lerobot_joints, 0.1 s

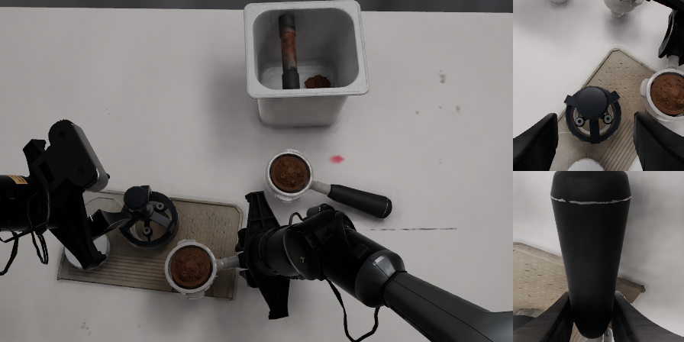R joints 41 108 -64 19 34 106, 278 -2 59, 10 37 -92, -97 -16 -17, 26. L joints -6 90 -62 -36 54 74, 330 167 192, 28 -50 -82, -87 -49 -1, 54. Camera 100 -9 899, 35 -1 -94, -3 -100 0
{"right_j1.pos": 41.3, "right_j2.pos": 107.6, "right_j3.pos": -64.2, "right_j4.pos": 19.4, "right_j5.pos": 33.8, "right_j6.pos": 105.9, "right_grip.pos": 26, "left_j1.pos": -6.0, "left_j2.pos": 89.6, "left_j3.pos": -61.6, "left_j4.pos": -36.0, "left_j5.pos": 53.6, "left_j6.pos": 74.5, "left_grip.pos": 54}

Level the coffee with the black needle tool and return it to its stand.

{"right_j1.pos": 41.3, "right_j2.pos": 107.6, "right_j3.pos": -64.3, "right_j4.pos": 19.4, "right_j5.pos": 33.8, "right_j6.pos": 106.0, "right_grip.pos": 0, "left_j1.pos": -6.0, "left_j2.pos": 90.0, "left_j3.pos": -60.7, "left_j4.pos": -37.4, "left_j5.pos": 52.1, "left_j6.pos": 75.5, "left_grip.pos": 54}
